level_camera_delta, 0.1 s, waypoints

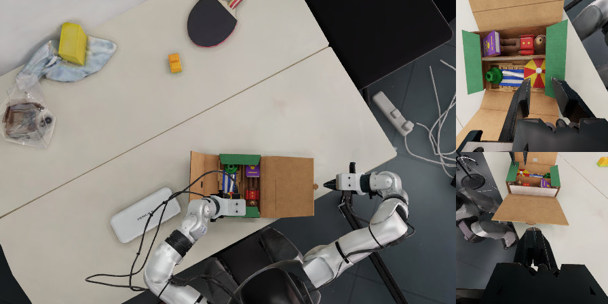R 284 1248 78, -79 62 -1, 0 1 100, 0. L 2 1293 25, 44 89 9, 1 10 -100, 34. Camera 1354, 0 99 14, 100 0 0

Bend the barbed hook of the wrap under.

R499511498500500499500 L500500501499500501501
